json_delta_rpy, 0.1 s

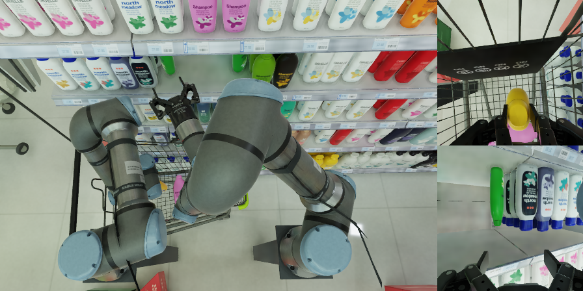R 504 118 206, 91 42 -2, -42 91 -1, 87. L 366 332 -505, -5 17 -99, 100 1 -5, 38. Camera -4 -48 948, 37 1 -93, -2 -100 -1

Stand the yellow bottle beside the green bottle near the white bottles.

{"left": {"position": {"x": -1.3, "y": -2.2, "z": 5.7}, "grip": 0.00}}
